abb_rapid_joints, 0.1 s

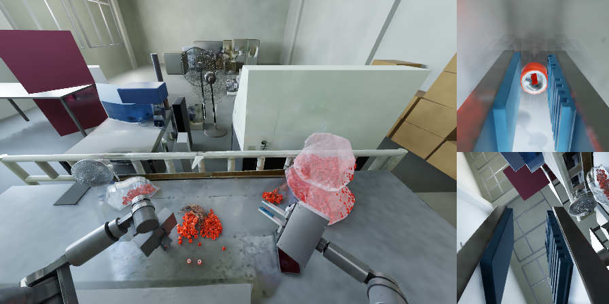R joints 88 -82 62 118 38 -30 -84, 352 -121 276, 69 73 -6, -45 36 -81, 18. L joints -109 -78 142 -101 -22 103 65, 335 264 20, 0 0 -100, -87 50 0, 14. Torso joints 166. Base. Camera 55 -1 727, 80 0 -61, 1 -100 0
T_ROB_R: MoveAbsJ [88.1,-82.4,61.7,118.1,38.4,-30.1,-84.0], vmax, fine, tool0;
T_ROB_R: g_MoveTo 18.0;
T_ROB_L: MoveAbsJ [-109.1,-78.3,142.4,-100.7,-22.5,102.5,65.0], vmax, fine, tool0;
T_ROB_L: g_MoveTo 13.8;
Set_torso [165.9];
Set_base [0.0,0.0,0.0];

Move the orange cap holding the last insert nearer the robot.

T_ROB_R: g_MoveTo 18.6;
T_ROB_L: MoveAbsJ [-110.7,-78.3,142.2,-104.0,-24.2,106.8,63.6], vmax, fine, tool0;
T_ROB_L: g_MoveTo 9.7;
